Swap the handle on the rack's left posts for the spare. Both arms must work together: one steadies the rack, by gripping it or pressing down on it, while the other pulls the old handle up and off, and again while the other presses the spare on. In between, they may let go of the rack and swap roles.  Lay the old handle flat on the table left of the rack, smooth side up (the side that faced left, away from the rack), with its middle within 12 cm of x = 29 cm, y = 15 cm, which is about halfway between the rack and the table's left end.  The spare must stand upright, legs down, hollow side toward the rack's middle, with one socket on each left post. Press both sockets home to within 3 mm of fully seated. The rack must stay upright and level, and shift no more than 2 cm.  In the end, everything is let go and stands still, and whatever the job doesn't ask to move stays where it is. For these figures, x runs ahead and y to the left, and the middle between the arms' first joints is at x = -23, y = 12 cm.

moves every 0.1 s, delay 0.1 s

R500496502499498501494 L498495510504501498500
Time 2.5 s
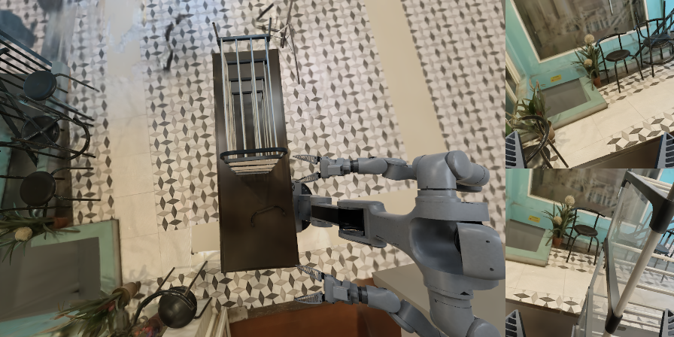C582 R550722281408540500488472595119e710679255 L547717152408538501512528595119e686654098

R500492505497496502494 L496490520509501496500
R499485505494492504483 L491480535515503495491
R499481508493490505487e494518519 L488474544518504494491
R499477510491489506477e491523528 L485468549520504494489e472549501
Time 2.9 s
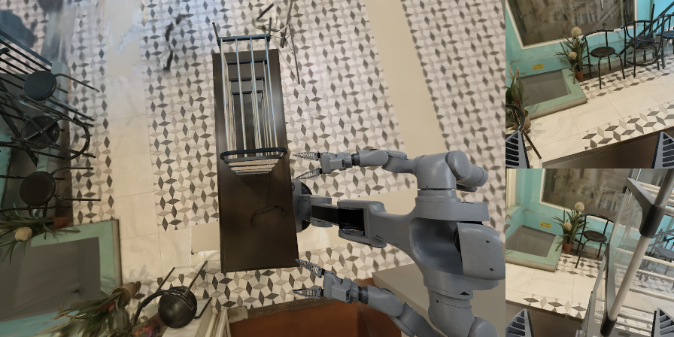C582 R551719285408537492482475595102e708683258 L546714162411545511516509598112e684660098

R498475509491487507484 L482465549520503495493e452546495
R497473511491486508476 L481462551521503495490e435532487
R496471512490486508485 L480461554522504494493e425513483
R494471512491487507481 L479460554523504494490e424498483
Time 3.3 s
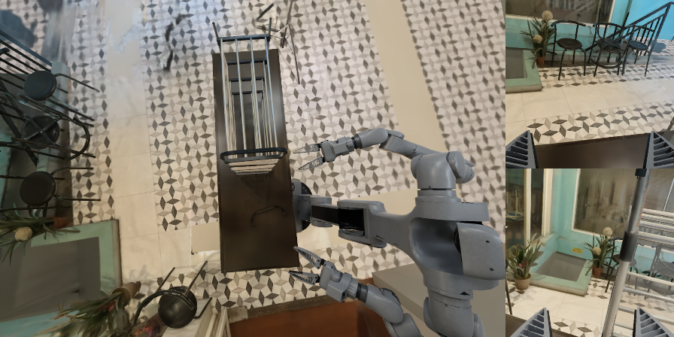C582 R551710290409528471466485593069e702693271 L541705183417548529520478595097e668673095

R492471512491486507489 L479461549521503494494
R490472512491486507490 L481465548521503494491
R488473513491487507500 L480464546521503495493
R488474511492488507495 L481463547521503495490e444472497
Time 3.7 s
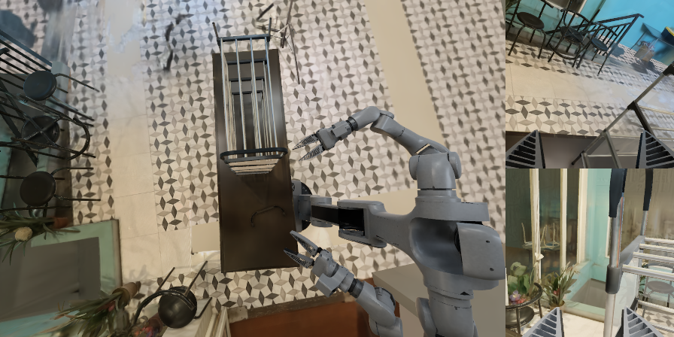C582 R548701295414517452450494586050e691702288 L535693204425545549520445581084e641671090

R488475510493489507500e474503540 L481462547521502494493e443475501
R490477509494491506500e481497537 L480463545521502494490
R492481507495492504500 L478456547522502496493
R493483505496493504500 L480456549523502496491
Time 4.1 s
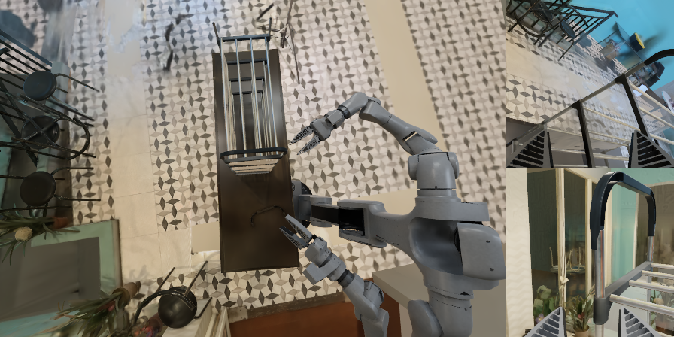C582 R544693300421506439439498579047e680703302 L530684225433536564515421560069e620670093

R494485504496494504500 L482457549523503495494
R496487503497496503495e496490519 L483459550523503493490e465536538
R497489502498497503495e503486518 L485462550524503492493
R500495500 L487465545522503494492
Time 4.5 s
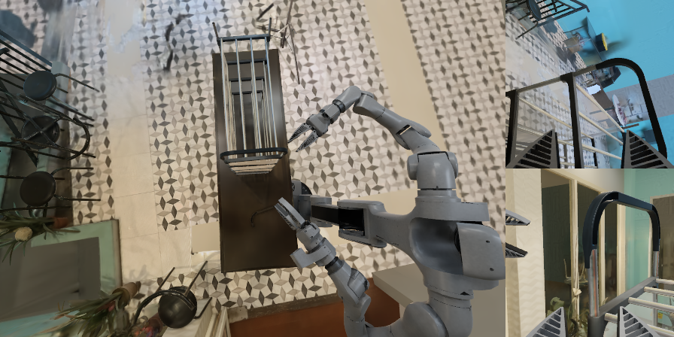C582 R542689301425501434434498575043e675702309 L523671245438520576509405531056e605686106

R500497500 L488471541519502494495
R500496500 L490477533515502495494
R500496500e508489508 L492479526513502496500
R500496500e510487510 L494487518509501497500
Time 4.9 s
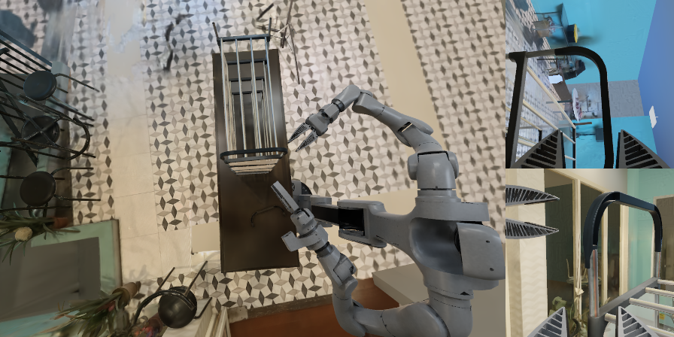C582 R542689301426501433433498574042e676700312 L519661260442504581503400507047e597695120

L496491513506501497500
L497495506503500498500
R500498500 L499497502
R500498500
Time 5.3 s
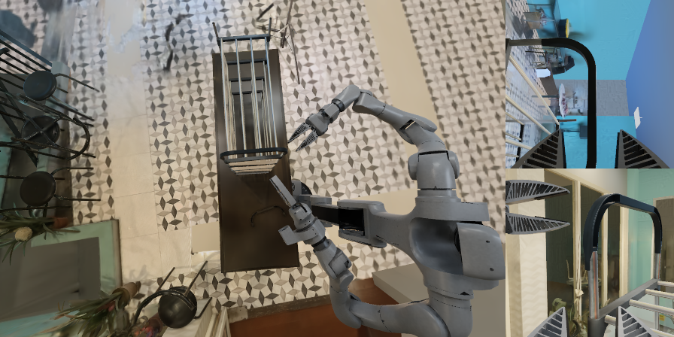C582 R542689301426500433433498574042e678698313 L517658265443500582499400500046e595697125

hold
hold
hold
hold
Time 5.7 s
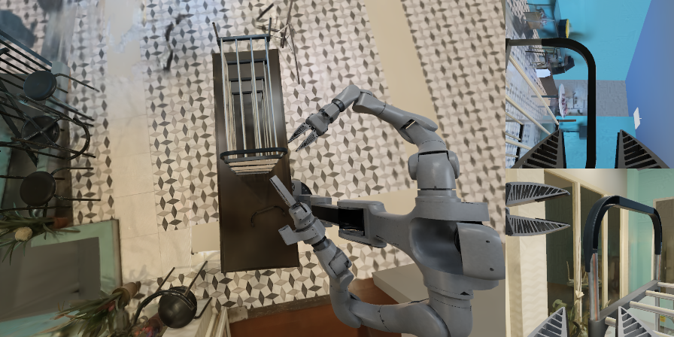C582 R542688301426500433433498574042e678697314 L517658265443500582499400499046e595697125

hold
R495499496 L494500509
R489499493 L488500518
R484499488499500500495 L479499529500500501492
R480499485499500500495e492498508 L473497536500500501492
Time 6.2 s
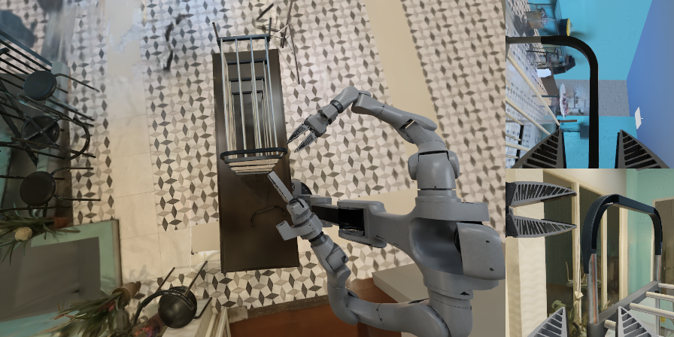C582 R539688299426499433433499574041e677697314 L514659270443501582499400500044e591697130

R480499485500499499494e492498509 L474494536501500501494
R483497486 L477493534
R486498488500500500494 L482495529500500501493
R488499489 L485495525500500501494e490496525
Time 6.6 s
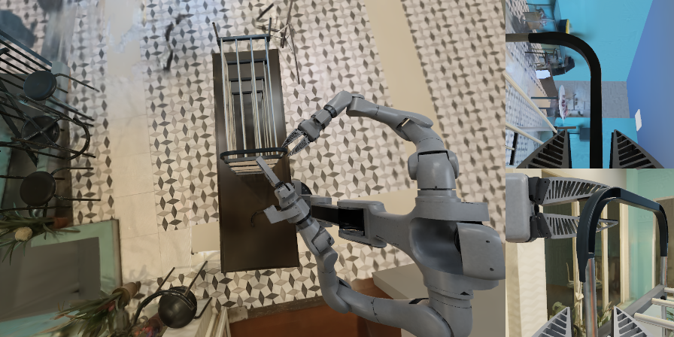C582 R532688294426499433433500574033e674697316 L504659283442500582499400500034e583695141

R491500493 L490495517501501501495e495499518
R493501495 L494497512
R496502497501500500471 L496498505500500500471
R498502498502500500471 L499498502500500500472
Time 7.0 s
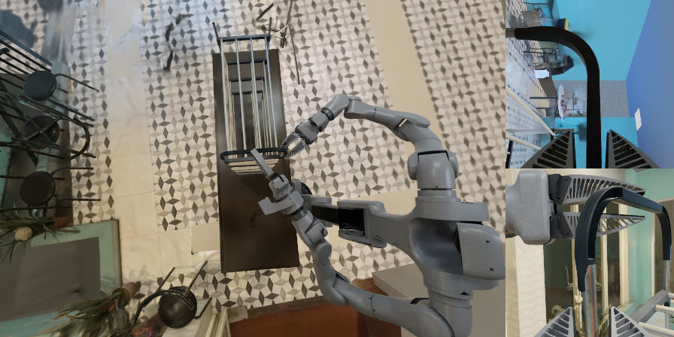C582 R529687291426498433433500574020e672698317 L499658289443499582500400500020e580693147

R498502501502500500489 L501502501500500500487
R498502502502500499491 L501503501500500500488
R498502502502500499491 L501503501500501499488
R499503502501501500491 L501503502
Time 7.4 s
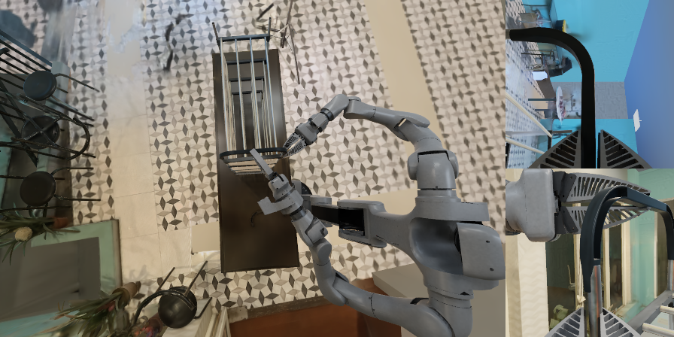C582 R529687290426499432432500574010e672698317 L499657289442499581501400499013e579693148

R499503502 L502503502
R499502502 L502503501
R498502501 L501502501
R498502501 L501502501
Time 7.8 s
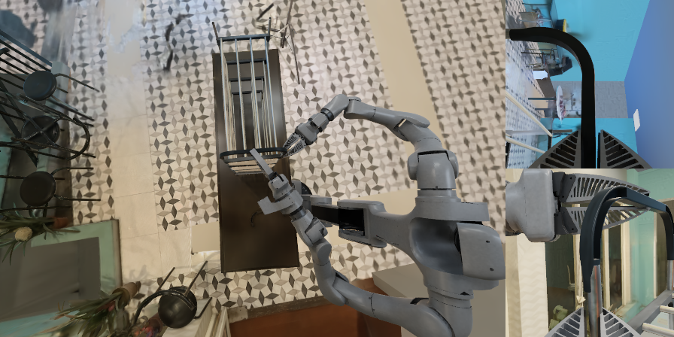C582 R529687290426498433433501574010e672698317 L499657289442499582500400499013e579693148

R498502501 L501502501
R498502501 L501502501
R498502501 L501502501
R499502501 L501502501
R499502501 L502499501
R498502501 L502497501
R498502501 L501493501
R499502501 L501487501
R499502501 L501480500
R498502501 L501474500
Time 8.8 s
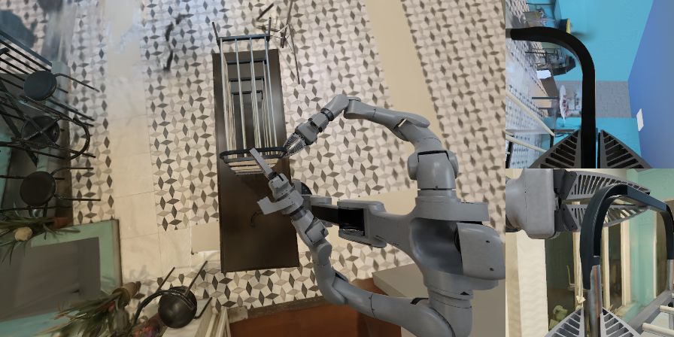C582 R529687290426498433433501574010e672698317 L499655289443501582499400500013e578692149

R499503501 L501478500
R499503501 L500481499
R499503501 L499488499
R500503501 L498493499
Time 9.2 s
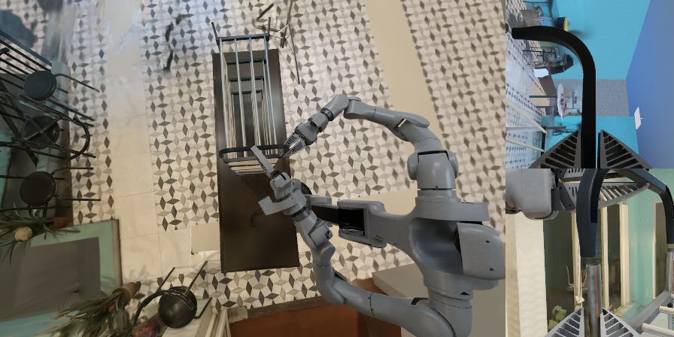C582 R529687291426498433433500574010e672698316 L500649290443500582500400500013e576690150

R500502500 L498497499
R500502500 L498498499
R500503500 L498498498
R500502500 L498497498
R500502500 L498498499
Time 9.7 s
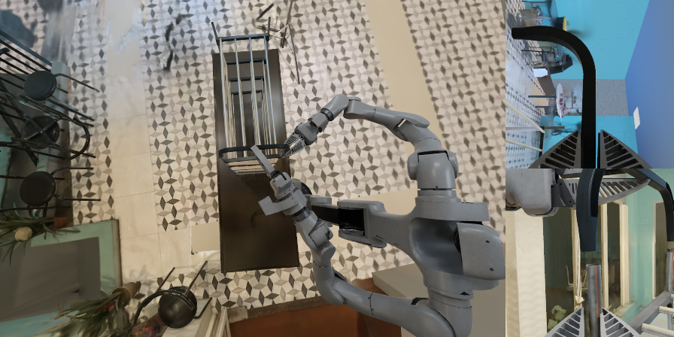C582 R529687291426498433433500574010e672698316 L500648290443500582500400500013e576689150

R500502500
R500502501
R500502501
R500502500
R500502500501500499531 L501501486
R500502500501500499531 L502502473
R501502500500500499524 L504514456497500501490
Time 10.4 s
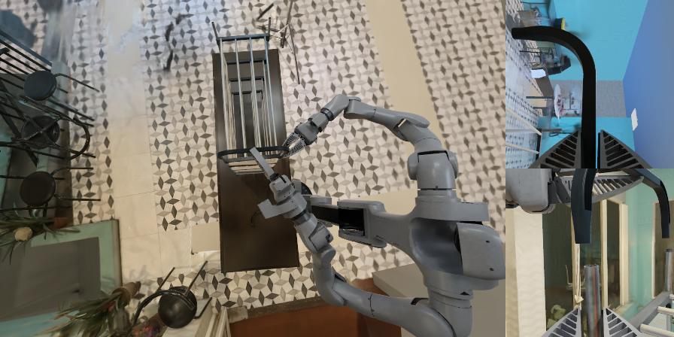C582 R529687291426499433433500574025e672698317 L499646286443499582500400499013e577690147

R501502499500499500505 L506522445494501501490
R511502508500499500479 L507538444488502501490
R521500516500500500479 L508550448483503502490e524494447
R534512519502502496514 L508555450480503502490e523487449
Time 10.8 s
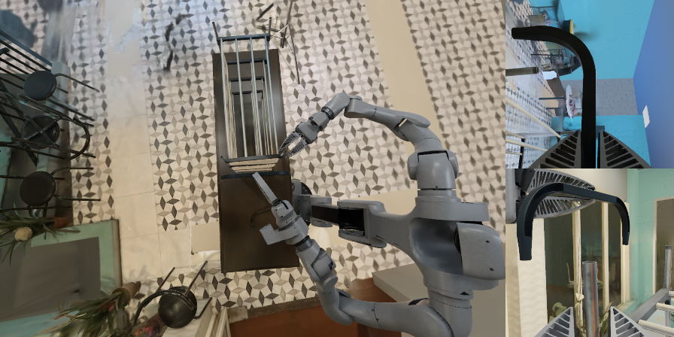C582 R531688293426500433433499574022e674697316 L502654265444506583501400508013e585690128

R543524516503502492527 L509556451480504502490
R538544497506504486515 L508554450480504503490
R530559481509505481500 L508555449480503503490
R527563474509506480500 L509555449480503502490
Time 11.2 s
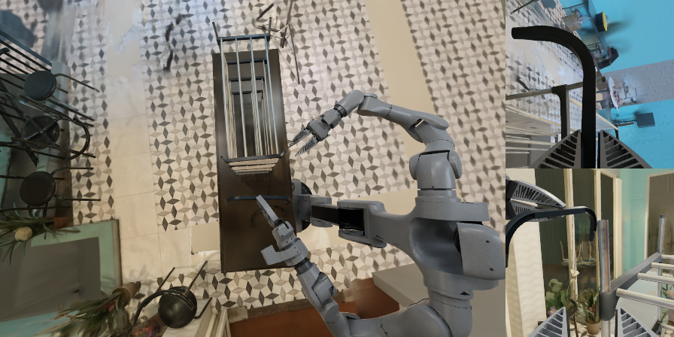C582 R544699297424515437437501577041e686691313 L505673245447526581505406534013e594682110

R527563474509506480500 L510556448479504502490e523464465
R523562472508505481500 L509555448479504502490e521462469
R518563469508505481500 L507553446480503502490
R509561468508505484500 L507553447480503502490
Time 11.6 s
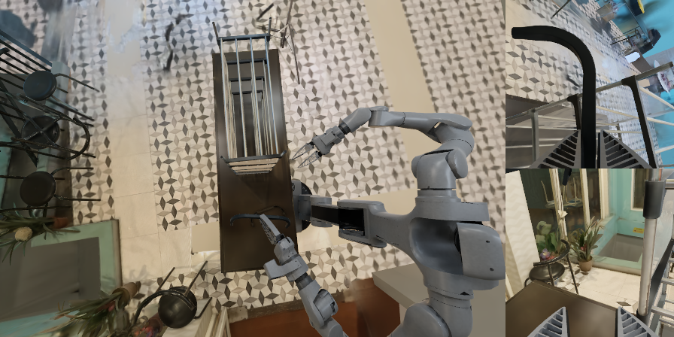C582 R553725287426543448445506583041e698683309 L509693225450546573510419558013e604670098

R503560466507504485500 L508555448480504502490
R495557466506503487500 L508556451481504502490
R488554467506502490500 L509559453481503502490
R484552469506502491500 L510562459482503501490
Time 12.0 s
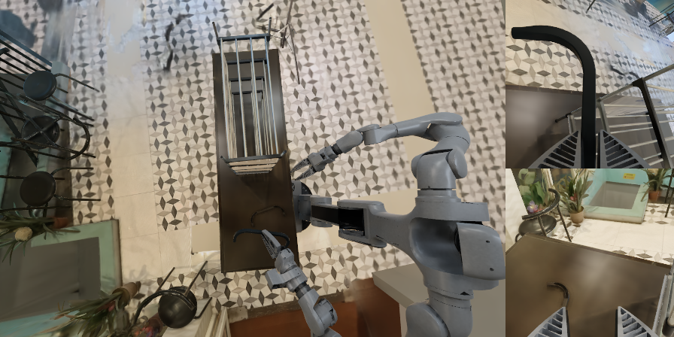C582 R555751273434562458452508587041e694686311 L512713205451563561515437576013e610661092

R482551470507502491500 L511564465482503501490e507511500
R480550470507503491500e451547487 L512567470483503501490e505520503
R478548470506503491500e450548476 L514569474485503500490
R475548472506504492500 L514570475485504500490
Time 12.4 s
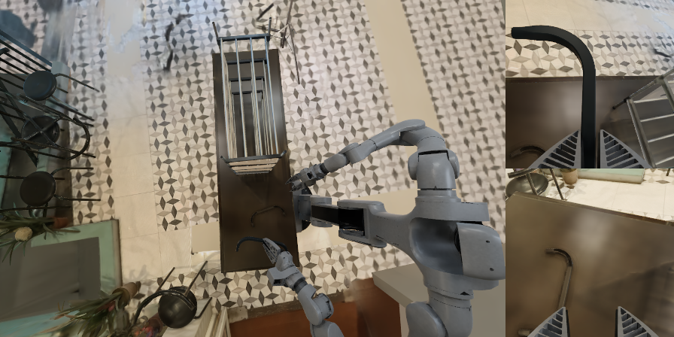C582 R553775258444576466456507589041e678701308 L514737191451574546519458589013e613663092

R474549473506504492500 L513567475484504501490
R476550471505504492500 L512565475485503501490
R476549470505504492500 L512565475485503501490e503528509
R478550468505504491500 L511560477486503500490e503528510
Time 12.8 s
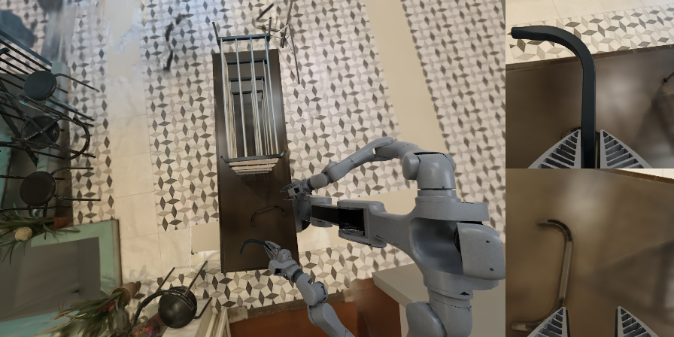C582 R548798246454585476461504592041e660715292 L518763180451582530524479595013e613670094

R479551467505504490500 L514557481488503499490
R481546468504503491500 L510545484490502500490
R482541470503503492500e455502464 L509537487492502500490
R484533475503503494500 L506526490494501500490
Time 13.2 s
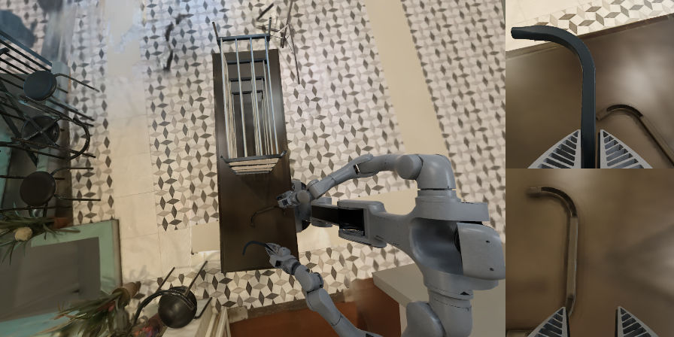C582 R543820235465593486466501594041e643721274 L521783173452586518527495596013e613679098

R485525476501502496500 L505519493496501500490
R490516479500501497500 L504510496
R491510488 L504505499
R493504493 L503503500
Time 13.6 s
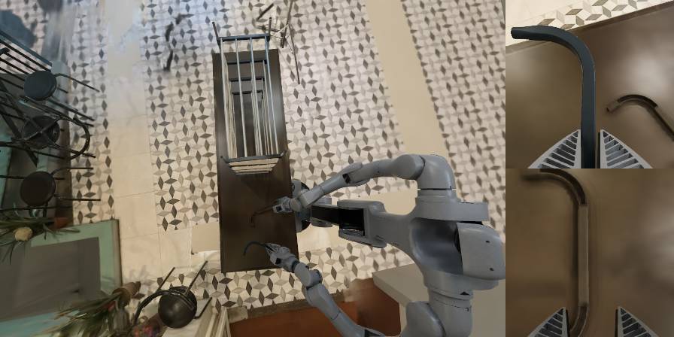C582 R541830228471595490468500595041e632720265 L522789170452586515528499596013e613681099

R495500497 L502502500
R496499498 L502502499
R497499498 L502503499
R497499498 L502502499
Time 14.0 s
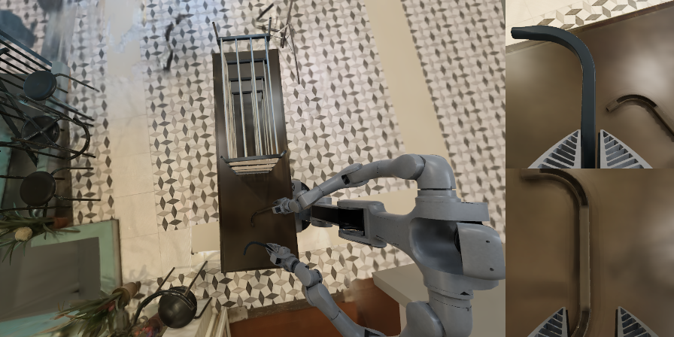C582 R540831227471595490468500595041e631719264 L522789170452586515528499596013e613682099

R497499498 L502501500
R498499498
R499499498
hold
